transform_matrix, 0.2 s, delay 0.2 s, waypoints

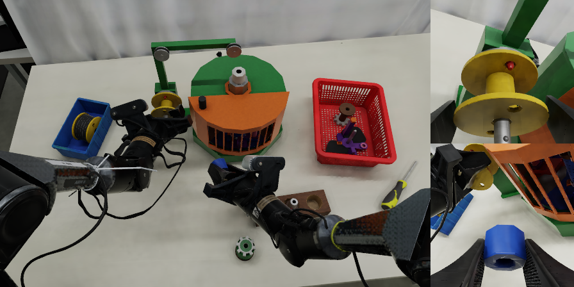R 284 6 118, 74 56 -38, 26 -75 -60, 30. L 428 131 114, 88 -17 -44, 3 -91 41, 72. Camera -6 8 716, 51 1 -86, -1 -100 -2
right matrix: 0.623 0.264 0.736 0.284 -0.345 -0.752 0.561 0.006 0.702 -0.604 -0.378 0.118; gripper: 0.030
left matrix: 0.468 0.029 0.883 0.428 0.373 -0.912 -0.167 0.131 0.801 0.408 -0.438 0.114; gripper: 0.072

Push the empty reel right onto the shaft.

right matrix: 0.626 0.262 0.734 0.283 -0.346 -0.750 0.563 0.006 0.698 -0.607 -0.379 0.118; gripper: 0.019
left matrix: 0.463 0.031 0.886 0.429 0.376 -0.912 -0.165 0.132 0.803 0.409 -0.433 0.114; gripper: 0.087
